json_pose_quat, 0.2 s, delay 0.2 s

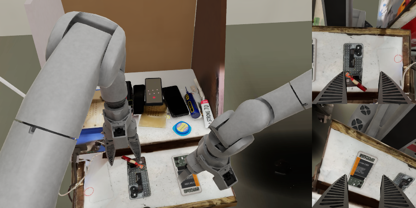R 388 -73 96, 27 16 -95, -51 86 0, 83. L 446 145 105, -15 -1 -99, -11 99 1, 81. Camera -64 49 906, 69 -2 -73, -5 -100 -2
{"right": {"position": [0.388, -0.073, 0.096], "rotation": [0.152, -0.259, 0.953, 0.041], "gripper": 0.083}, "left": {"position": [0.446, 0.145, 0.105], "rotation": [0.078, 0.058, -0.995, -0.001], "gripper": 0.081}}

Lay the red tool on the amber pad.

{"right": {"gripper": 0.084}, "left": {"position": [0.488, 0.199, 0.244], "rotation": [-0.021, 0.068, -0.997, -0.004]}}
